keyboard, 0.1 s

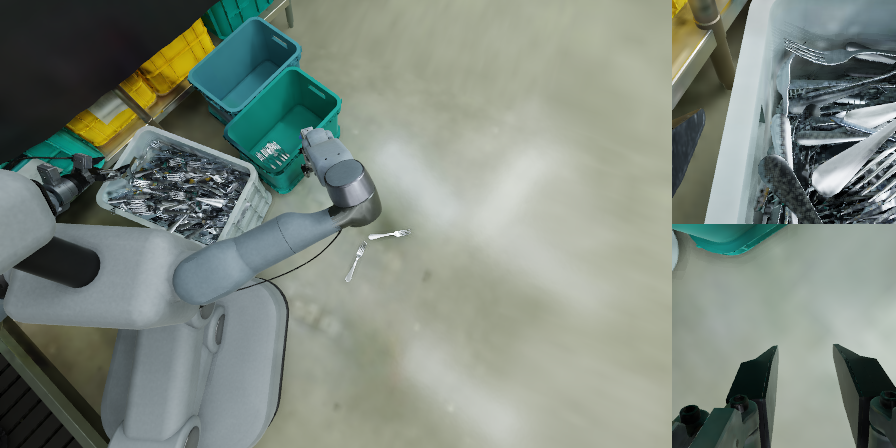R -96 1103 487, -15 99 9, 91 10 39, 29. L -796 991 494, 24 60 76, 96 -1 -29, 101. Camera 1365, 0 97 25, 100 0 0

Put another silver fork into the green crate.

R> d11 f14 s19 k2 e4 l1
